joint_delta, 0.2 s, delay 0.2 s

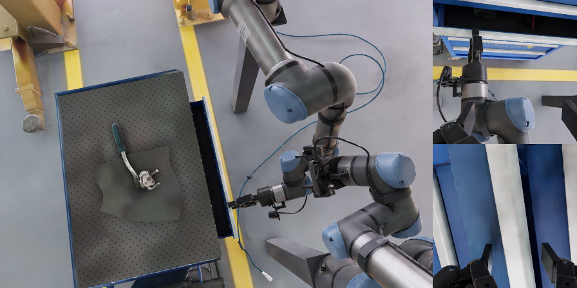R joints 13 -174 -75 -61 16 48, 247 193 -217, 98 4 -21, 21 -14 97, 54. L joints -166 -84 -155 -13 110 -77, 36 144 97, 40 -20 -90, 1 -97 22, 88. Camera 314 215 995, -5 -23 -97, -98 21 0

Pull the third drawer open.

R474570392754643215502 L500500500500500500501
